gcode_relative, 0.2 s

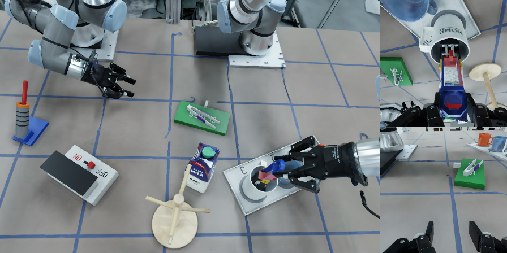R 299 -144 51, 1 87 -50, 100 -1 0, 56. L 658 275 203, -17 -67 -73, 97 -25 0, 39. Camera 881 -1 772, -51 8 -86, 2 100 8

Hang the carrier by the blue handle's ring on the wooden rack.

T1 G91 G1 X0.0 Y0.0 Z0.0 A0.0 B0.0 C0.0 S55.5
T2 G91 G1 X-0.6 Y0.5 Z12.0 A0.0 B0.0 C0.0 S0.1
